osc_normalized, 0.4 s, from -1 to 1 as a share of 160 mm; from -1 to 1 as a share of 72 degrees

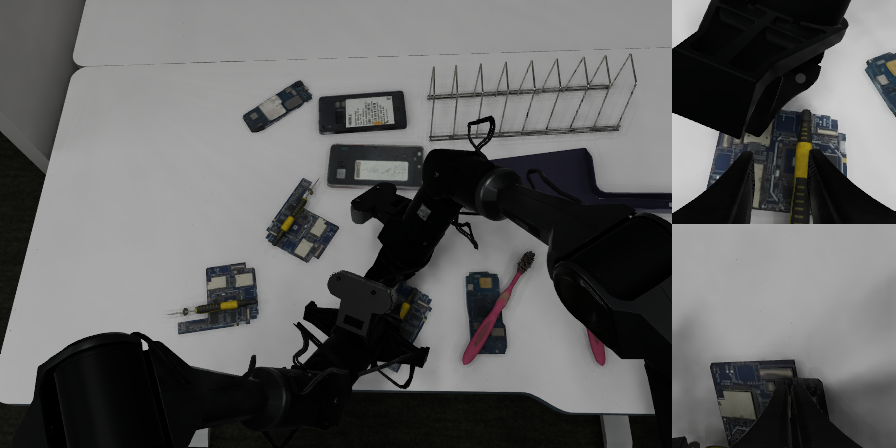R 293 9 17, -29 38 -88, 67 -58 -47, 2. L 238 12 55, 65 -34 -69, -39 -92 8, 28. Camera -4 4 858, 41 9 -91, 4 -100 -8

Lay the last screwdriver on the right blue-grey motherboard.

[0.032, 0.042, 0.147, 0.000, 0.000, 0.000, 0.96, 0.042, 0.398, 0.020, -0.229, 0.312, 0.365, 0.44]
